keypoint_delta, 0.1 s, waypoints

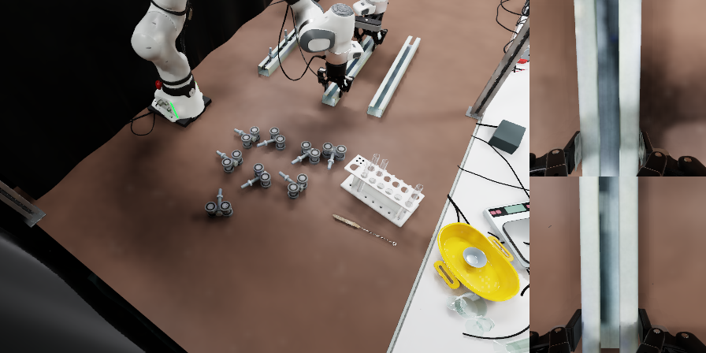R 220 840 1006, 4 100 9, 84 1 -54, 57. L 408 841 1305, 0 100 1, -84 -1 54, 57. Camera 870, -5 81 58, 100 7 0

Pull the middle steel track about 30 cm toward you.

R436496538526501487481499515 L438495540523501485478500513
